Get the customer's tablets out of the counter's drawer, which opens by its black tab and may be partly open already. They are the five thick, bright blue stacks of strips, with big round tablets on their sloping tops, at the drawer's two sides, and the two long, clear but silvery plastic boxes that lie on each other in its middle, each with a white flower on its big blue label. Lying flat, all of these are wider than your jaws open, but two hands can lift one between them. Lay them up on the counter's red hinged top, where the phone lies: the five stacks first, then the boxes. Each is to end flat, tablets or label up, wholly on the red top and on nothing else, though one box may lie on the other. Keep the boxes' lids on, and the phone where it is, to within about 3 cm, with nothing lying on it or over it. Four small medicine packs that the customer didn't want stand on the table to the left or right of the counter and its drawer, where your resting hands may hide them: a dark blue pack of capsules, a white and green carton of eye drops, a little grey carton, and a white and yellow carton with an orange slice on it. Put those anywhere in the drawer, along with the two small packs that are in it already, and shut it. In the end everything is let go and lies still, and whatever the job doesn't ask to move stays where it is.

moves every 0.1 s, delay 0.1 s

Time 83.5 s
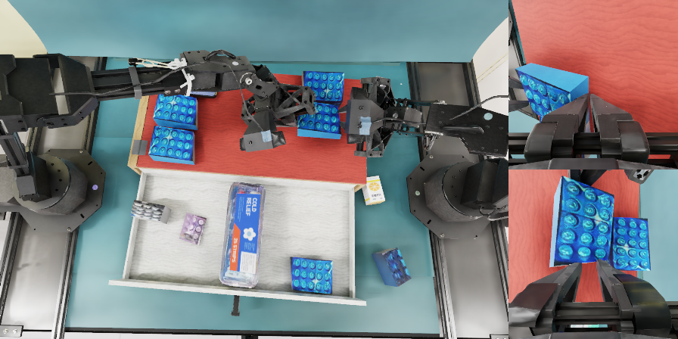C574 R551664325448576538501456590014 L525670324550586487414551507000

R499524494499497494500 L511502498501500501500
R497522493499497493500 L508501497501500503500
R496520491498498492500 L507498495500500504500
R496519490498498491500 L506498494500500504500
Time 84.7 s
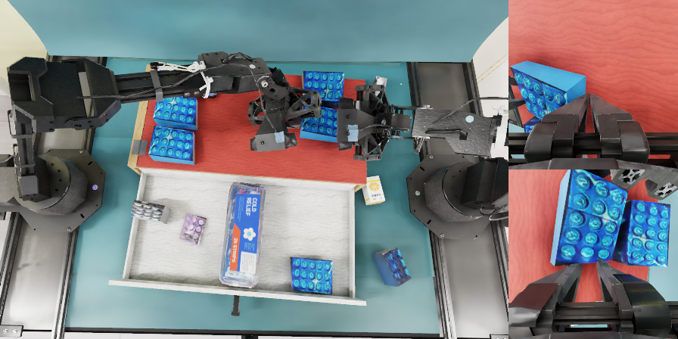C574 R554671325458583538495456590014 L526675325540591488409541506000

R507489489499497496500 L491473491499498501514
R504483487499496497500 L494464488498495501505
R499490477500490496500 L497468478496489500500
R496502466501485495500 L500473470494484499500
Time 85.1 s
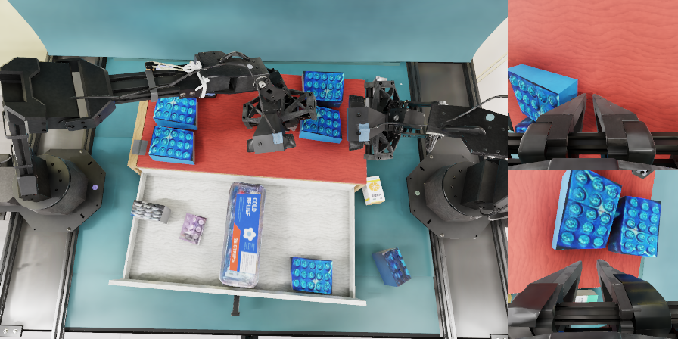C574 R557665323459583537491456589014 L523674322535593486407536500005

R495509461502483494495 L501480464493482499505
R497514459503482493495 L500485462492482499506
R500517460503483492500 L499486464492482499506
R501517460503483492500 L499485466492482499505
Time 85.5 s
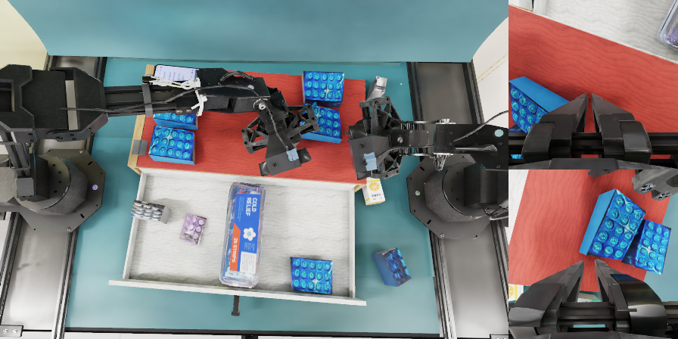C574 R555664312455583532473453584009 L523673311535593485408531475003

R502517461503483492500 L499486466492482500505
R502517461503483492500 L499486465492482500500
R502518461503484492500 L499486464492481500500
R503519461503484491500 L499487464491481499500
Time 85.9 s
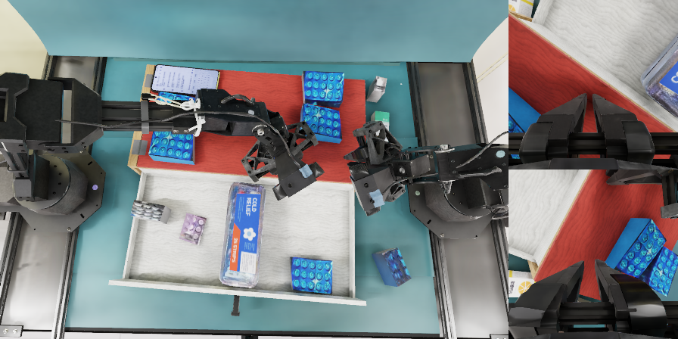C574 R554666299453584526453451574009 L522675299535592484418521447006

R503518462504483491500 L498489463491482500500
R503518462504483492500 L498492461491483500500
R503517462505483492500 L498492460491483501500
R502516462505484492500 L499491464491482500500
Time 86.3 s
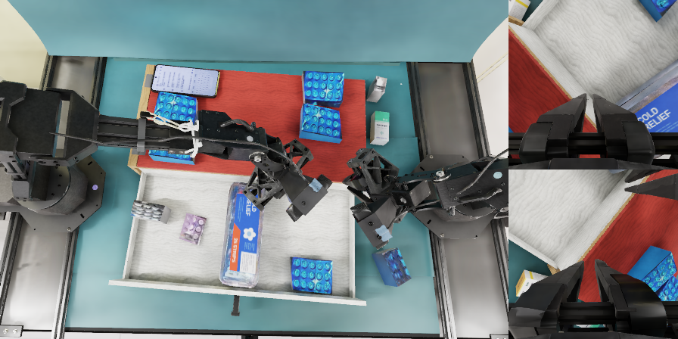C574 R554669289454586521439452562009 L521676288535592482430512429006

R501514462505484493500 L499491464491481500505
R500512462504484493500 L499492465491481500505
R500512461504483494500 L499492465491482500505
R500512462505482494500 L499493466491482500500
